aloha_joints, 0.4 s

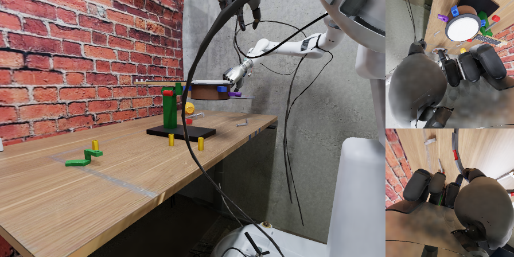R joints -31 -69 -17 -85 -72 71 -9, 510 -335 154, 40 -15 -90, -51 -86 -8, 3, tips -57 -156 223, -56 -166 222, -30 -140 134, -6 -137 139, 10 -146 127. L joints 75 49 -47 -157 -15 3 -60, 269 113 402, -9 -35 -93, 91 -41 7, 33, tips -60 149 218, -59 192 219, -28 153 120, -7 157 116, 12 161 110. Camera 28 820 242, 52 -83 -22, -85 -53 0
[1.301, 0.862, -0.821, -2.743, -0.268, 0.058, -1.049, 0.34, -0.060, 0.149, 0.218, -0.059, 0.192, 0.219, -0.028, 0.153, 0.120, -0.007, 0.157, 0.116, 0.012, 0.161, 0.110, -0.538, -1.213, -0.294, -1.477, -1.260, 1.234, -0.150, 0.04, -0.057, -0.156, 0.223, -0.056, -0.166, 0.222, -0.030, -0.140, 0.134, -0.006, -0.137, 0.139, 0.010, -0.146, 0.127]

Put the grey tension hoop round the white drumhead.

[1.327, 0.879, -0.839, -2.738, -0.275, 0.051, -1.031, 0.37, -0.060, 0.150, 0.218, -0.059, 0.192, 0.219, -0.028, 0.153, 0.120, -0.007, 0.157, 0.116, 0.012, 0.161, 0.110, -0.456, -1.204, -0.376, -1.560, -1.100, 1.222, 0.001, 0.00, -0.057, -0.156, 0.224, -0.056, -0.167, 0.223, -0.030, -0.140, 0.134, -0.006, -0.137, 0.139, 0.010, -0.146, 0.127]
